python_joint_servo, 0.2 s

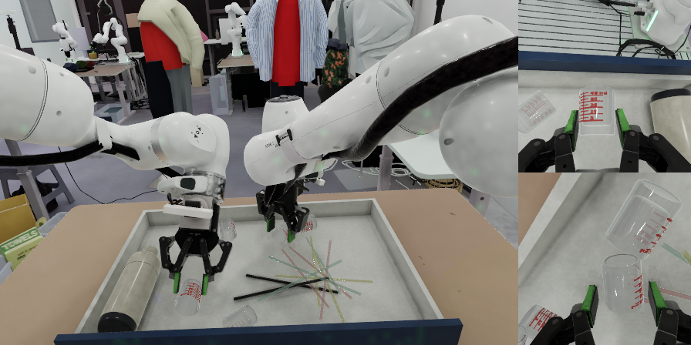R joints 29 30 2 -95 0 128 71, 603 -61 36, 5 6 -100, -64 -77 -7, 56. L joints -11 28 -21 -95 -9 79 146, 370 114 89, -71 11 -69, 2 99 14, 41. Camera -97 -48 556, 89 4 -45, 1 -100 -7
right.servo_j([0.499, 0.524, 0.030, -1.653, 0.001, 2.238, 1.242])
right.gripper.move(0.056)
left.servo_j([-0.189, 0.482, -0.367, -1.662, -0.161, 1.377, 2.539])
left.gripper.move(0.041)

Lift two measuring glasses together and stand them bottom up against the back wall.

right.servo_j([0.435, 0.580, 0.061, -1.548, 0.105, 2.120, 1.143])
right.gripper.move(0.055)
left.servo_j([-0.186, 0.481, -0.373, -1.663, -0.158, 1.375, 2.540])
left.gripper.move(0.002)
